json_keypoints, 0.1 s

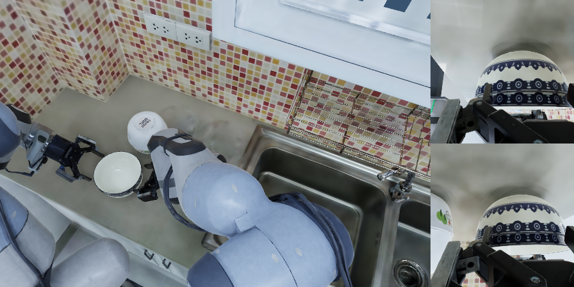R 341 363 77, -14 77 -62, -98 -17 0, 88. L 316 513 75, 14 -77 -62, 98 17 0, 88. Camera 65 -30 962, 48 22 -85, 42 -91 0
{"right": {"points": [357.7, 270.6, 151.3, 394.4, 372.6, 76.7, 288.0, 353.7, 76.8]}, "left": {"points": [299.3, 606.4, 149.5, 368.8, 522.8, 75.3, 262.5, 504.0, 75.5]}}

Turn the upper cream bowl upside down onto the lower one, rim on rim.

{"right": {"points": [357.2, 277.4, 145.0, 394.0, 379.7, 70.9, 287.7, 360.8, 70.8]}, "left": {"points": [299.4, 601.1, 149.6, 369.0, 517.8, 75.3, 262.8, 498.7, 75.6]}}
